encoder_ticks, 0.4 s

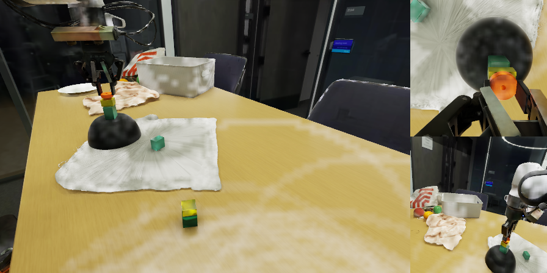R joints 11 9 20 -117 -6 126 -9, 501 292 161, -1 0 -100, -68 73 1, 35. Camera 161 -338 334, 71 53 -46, 59 -80 -1
2172,2149,2278,721,1982,3482,1943,35

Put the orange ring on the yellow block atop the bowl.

2175,2164,2277,726,1973,3488,1949,0
